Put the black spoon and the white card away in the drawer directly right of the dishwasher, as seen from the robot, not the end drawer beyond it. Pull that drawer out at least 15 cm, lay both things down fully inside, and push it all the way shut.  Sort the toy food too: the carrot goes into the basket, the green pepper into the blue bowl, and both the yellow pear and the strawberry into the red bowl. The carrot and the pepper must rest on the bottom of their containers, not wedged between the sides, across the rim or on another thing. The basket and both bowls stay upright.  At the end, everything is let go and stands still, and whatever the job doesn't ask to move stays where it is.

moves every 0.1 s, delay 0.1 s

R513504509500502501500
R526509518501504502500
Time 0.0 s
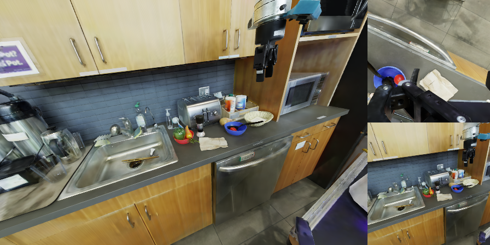C525 R571522359506600497427502432087e648445273

R548516533501507504500
R566522545503509505500
R577526551504510506500
R581527551504510507500
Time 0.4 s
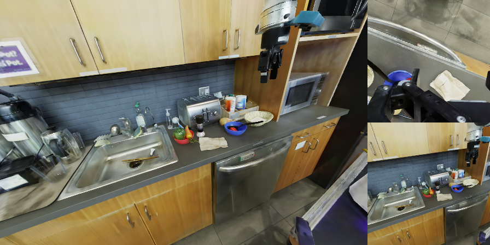C525 R583526368502600496422499438087e649445273

R580527548505510507500
R579527546505510506500
R578528545505511506500
R578530545504511506500
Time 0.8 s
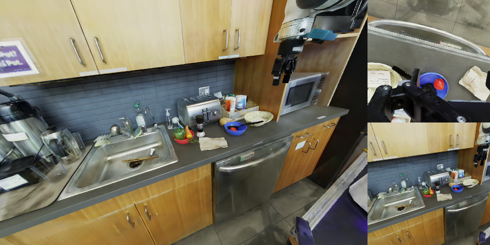C525 R607533383494600499415495448087e649445273

R579533545504512506500
R580535545503512506500
R581538542503513506460
R581538541503515506460
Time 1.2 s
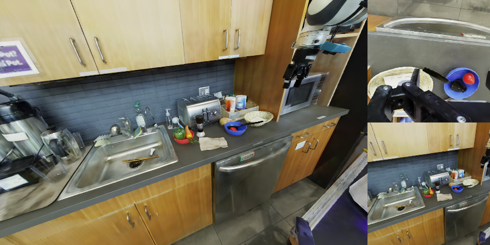C525 R630542396486599504409489460086e648443279

R581538539504518508460
R581539538504520510460
R582542533504522511464
R584545529504524512472
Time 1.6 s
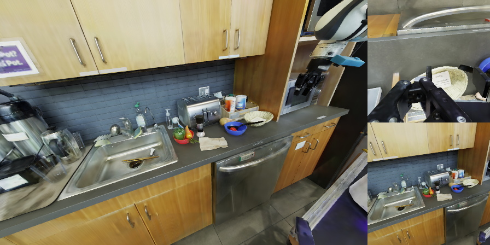C525 R653554405477597511405480477053e648441291

R580547521504524511481
R576548516504524510490
R569549512504524509500
R565550510503523509500
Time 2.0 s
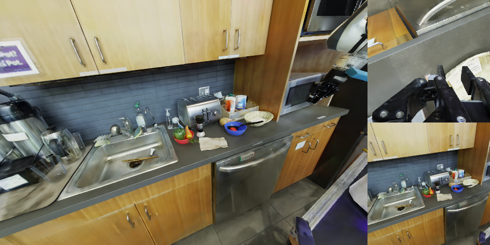C525 R675567409466591523406465502029e646442309

R564557508503524509500
R564563507503525511500
R558565508503525511500
R550564509502523512500
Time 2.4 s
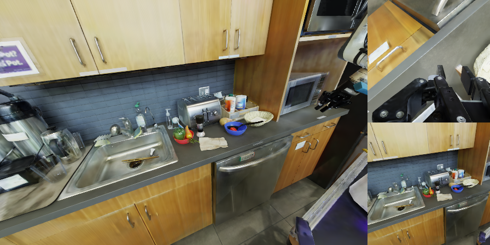C525 R691582409464586537415453525029e644448331

R541564512503525514500
R536563515505529516500
R532565516506532518500
R530567516507534519500
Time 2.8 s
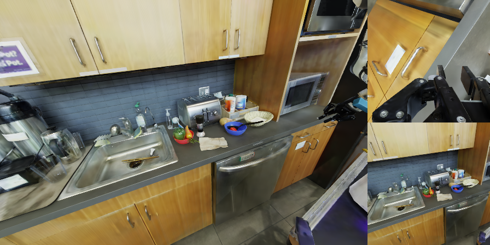C525 R703600411464579550434441546029e650461350

R527566516507534519500
R524566517507534519500
R518553516506528516500
R514542515504522513500
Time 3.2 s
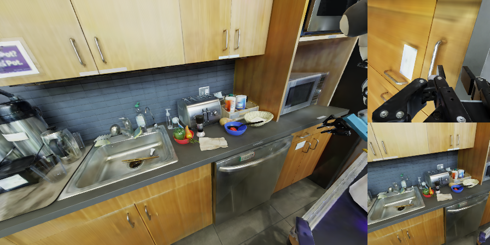C525 R709619413471569566463428559029e660476360

R510523513503514508500
R508508512502509505500
R507498510502505503500
R506494508502504502500
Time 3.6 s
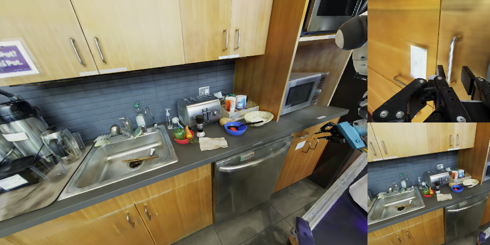C525 R710629415475566571477425562029e664484364

R505494505502503502500
R505495504502503501500
R503496503502502501500
R502497502
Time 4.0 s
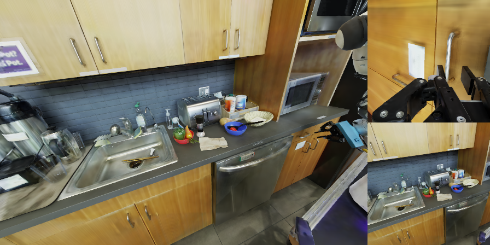C525 R711628416476566571479424562029e664484363

R500497501
R499497501
R499497501
R499498501
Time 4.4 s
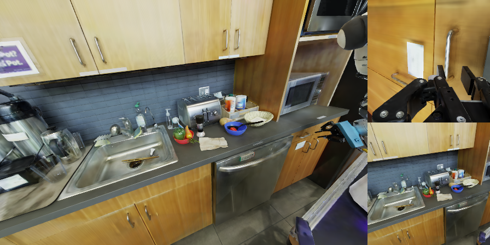C525 R712628417476565572480424561029e665485363

R499498500
hold
hold
hold
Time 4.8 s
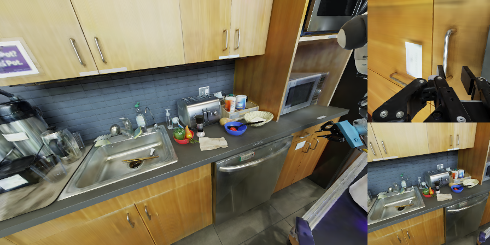C525 R712628417476564573480423561029e665484363

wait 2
R499500498
R496509508
R493519517
R491526525
R493533528
R496535525
R499534521498500498500
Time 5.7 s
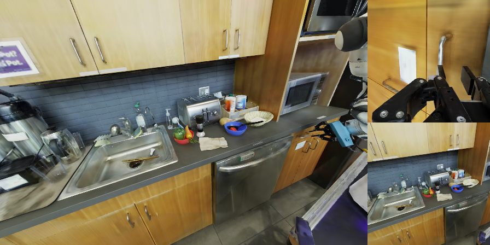C525 R708630424475562574481422560029e665487364

R501531517497500498500
R501529516497500498500
R502523512497499498500
R503519508497499499500
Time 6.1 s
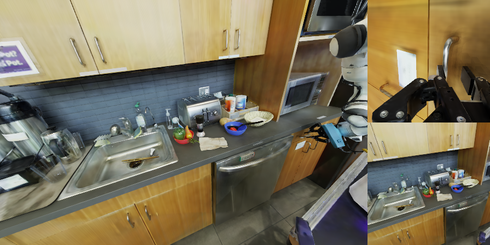C525 R707636428475562574481422559029e665491367

R503516505
R503514502
R503513501
R502513501
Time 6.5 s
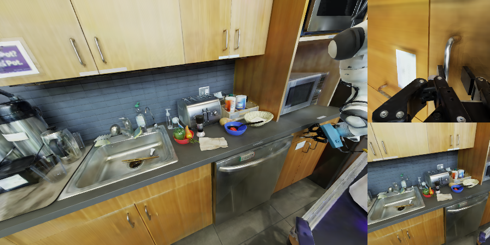C525 R707637430475563574480422559029e665493367

R502511501498500499470
R501508500498500499470
R500505500499500499473
R501501500499500499482
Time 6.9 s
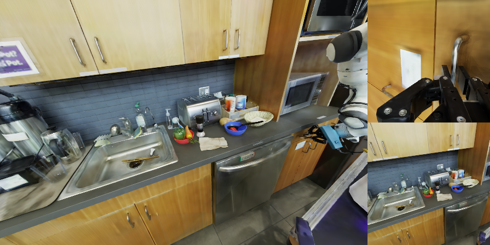C525 R707639430475564573480423561014e665495368

R501500498499500499491
R501500498499500500492
R501500498499500500492
R501500498
R501500498
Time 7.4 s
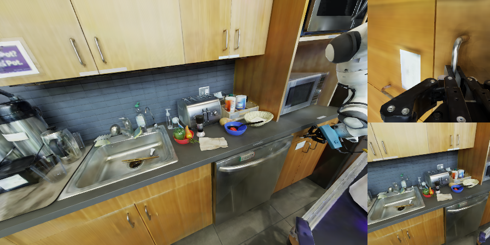C525 R707640430475564573480423561009e664495368

R501500498
R501500498
R501500498
R501500498
R501500498
R501500498
R506500483498501499492
R511500469497501498492
R518501448494501498492
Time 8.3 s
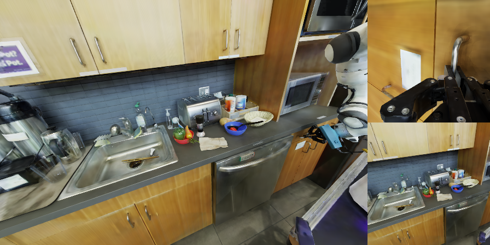C525 R707640430475565572480424561009e664495369

R523501430492500497492
R527501418490500496492
R529501413490500496492
R529501413491500496492
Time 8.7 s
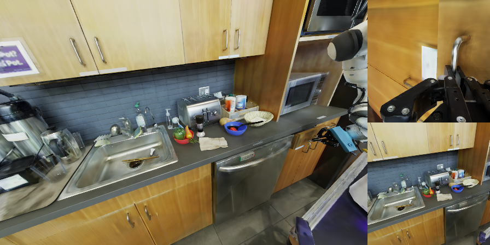C525 R712640415477570567479429567009e665493367

R528501416492500496492
R527500418492499496492
R527500420492499495492
R526500422492499495492
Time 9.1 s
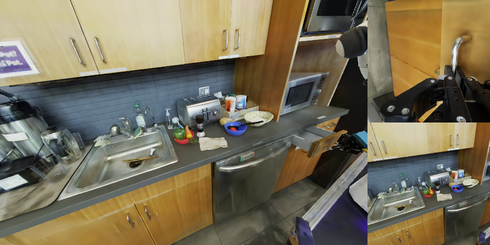C525 R720640392479577560477437574009e669490364

R525500424492499496492
R521500437494499496492
R517500449495499497492
R510500468497498498492
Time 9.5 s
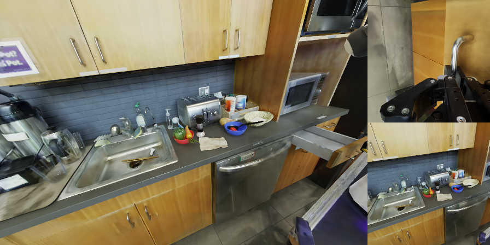C525 R727640372482583553476444579009e673489362

R505500484
R502500494
hold
R500499499501498499519
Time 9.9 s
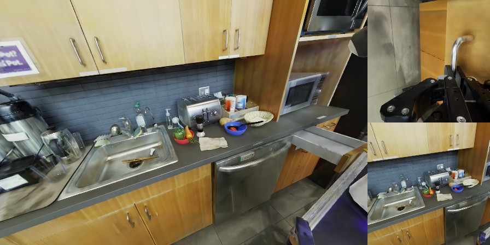C525 R729640366483584551476446581009e674489360

R500499498501498499519
R500499498501498499518
R498498501502498500511
R497497504502498501500
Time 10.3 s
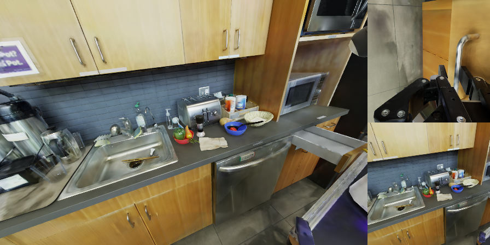C525 R729640364484585550474447581026e675489360

R496497506
R496497507
R496497506
R497497504
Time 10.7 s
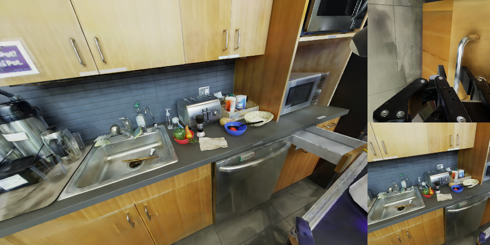C525 R729640364483585550473447581027e675489360

R498497502
R500497501
R500497500
hold
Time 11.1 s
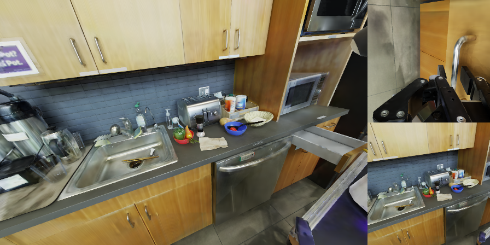C525 R729640365482584551474446580027e675489360

hold
R498500500
R498501500
R498501499
R498501499
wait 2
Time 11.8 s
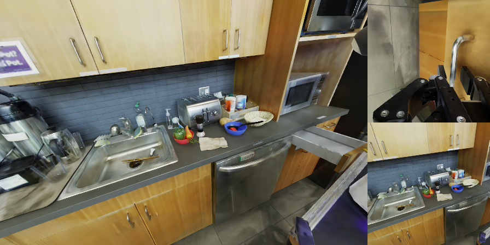C525 R729640366482584551474446580027e676488359

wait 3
R503487493
R505473485
R505455490496502498500
R504440498493504497500
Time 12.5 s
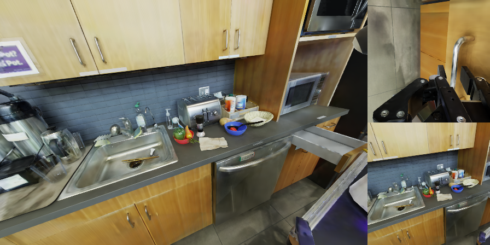C525 R729637363482584551473446580027e674486358

R493428520487507496500
R482421539482509496500
R465423552481512492515
R453427557482514488515
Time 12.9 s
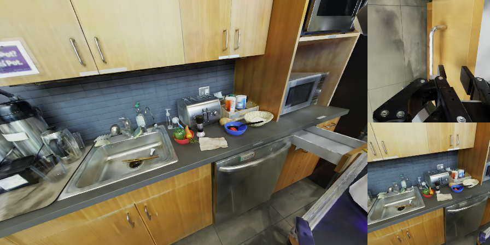C525 R730619367487591540475458587028e662471354

R446438551485515487512
R445447542488515487500
R451456532491514488500
R458462526493513489500
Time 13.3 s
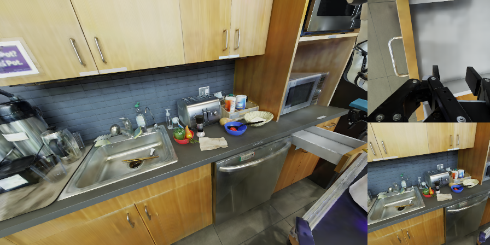C525 R715602384504597525480477595042e638456346

R461467522495512490500
R461470522495511490500
R456472522496511491500
R452473524495511491500
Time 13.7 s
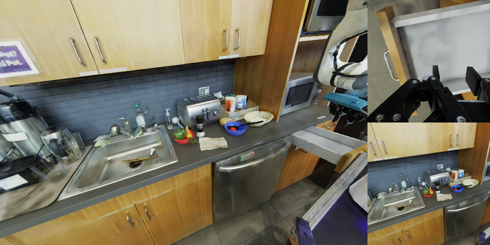C525 R700593391514598516487486598042e624450337

R442473525497511494500
R434472526498512497500
R429472526499511499500
R425472525500511500500
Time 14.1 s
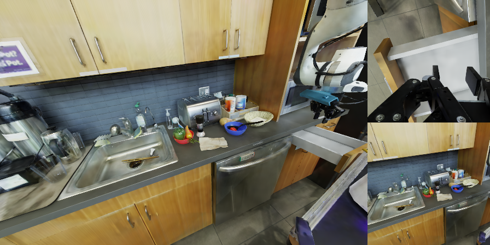C525 R678589397513598511495490599042e607451329

R423473523501511500500
R421475523502510501500
R418475523503510501500
R415475525504510502500
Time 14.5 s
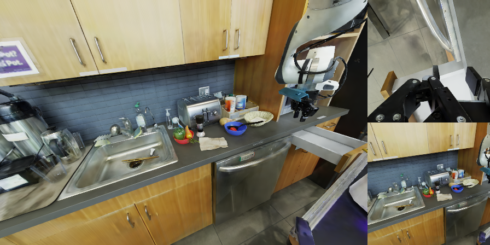C525 R653586400509599507503493600042e592453318

R412475528505510503500
R409474531506510504500
R412475536506510505500
R414477541506510506500
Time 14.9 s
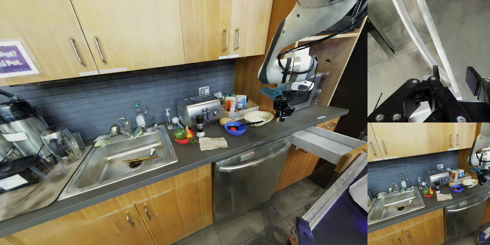C525 R627584403505600506510493599042e585456307

R425482550504510504500
R435487558502510503500
R452490558501509501500
R467493556500508500500
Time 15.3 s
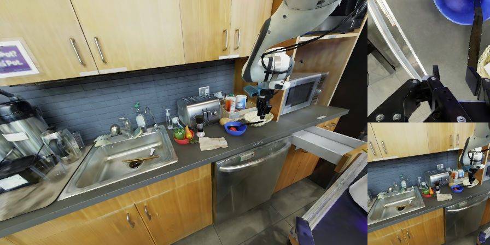C525 R606582412501600507517493598042e581459306

R481493542500506499500
R488493530500504499500
R491492520
R491492515
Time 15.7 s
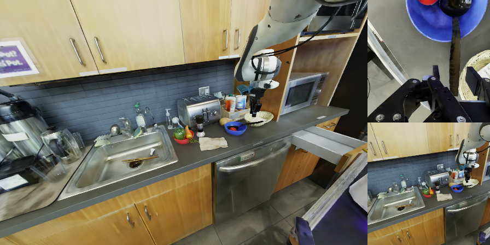C525 R601582421500600505522495597042e578463313

R491492513
R491493513
R493494511
R496496508
